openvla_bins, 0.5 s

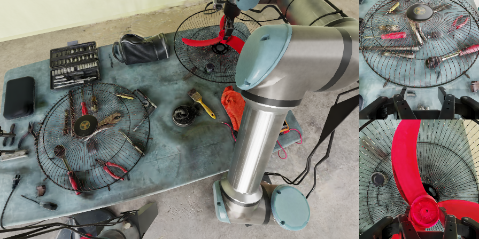R 229 -432 835, 1 34 94, 6 -94 34, 58. L -652 94 646, 41 20 89, 29 90 -33, 63. Camera 757, 0 -34 -94

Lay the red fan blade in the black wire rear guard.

129 136 150 128 128 128 52 128 128 128 128 128 128 182
